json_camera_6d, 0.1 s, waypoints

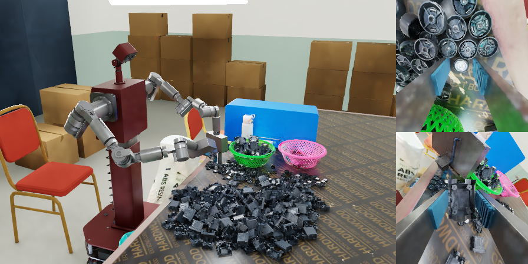R 70 106 1822, 51 22 83, 83 -37 -42, 40. L 111 169 2006, 4 95 31, -55 -23 80, 35. Camera 863, 0 -94 -34
{"right": {"position": [0.070, 0.106, 1.822], "rotation": [-0.216, -0.903, 0.370, 0.831, -0.370, -0.417], "gripper": 0.040}, "left": {"position": [0.111, 0.169, 2.006], "rotation": [-0.835, 0.203, -0.511, -0.548, -0.232, 0.804], "gripper": 0.035}}

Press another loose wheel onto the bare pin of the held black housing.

{"right": {"position": [0.069, 0.103, 1.824], "rotation": [-0.224, -0.903, 0.366, 0.832, -0.373, -0.411], "gripper": 0.000}, "left": {"position": [0.111, 0.169, 2.005], "rotation": [-0.831, 0.204, -0.518, -0.555, -0.235, 0.798], "gripper": 0.000}}
